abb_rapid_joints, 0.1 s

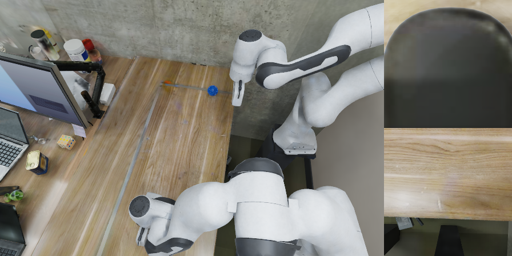R joints 1 -39 1 -160 1 120 45, 323 -240 316, -1 0 -100, 2 -100 0, 78. L joints 6 40 -3 -116 5 156 48, 587 286 18, 1 1 -100, -6 -100 -1, 78. Camera 389 402 1016, 10 -53 -84, -98 -20 0
T_ROB_R: MoveAbsJ [0.8,-39.4,0.8,-159.8,0.9,119.9,44.8], vmax, fine, tool0;
T_ROB_R: g_MoveTo 77.8;
T_ROB_L: MoveAbsJ [6.2,40.0,-2.5,-115.9,5.4,156.2,47.8], vmax, fine, tool0;
T_ROB_L: g_MoveTo 78.0;

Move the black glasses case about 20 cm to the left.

T_ROB_L: MoveAbsJ [6.7,31.7,-3.1,-119.6,4.6,151.4,48.5], vmax, fine, tool0;
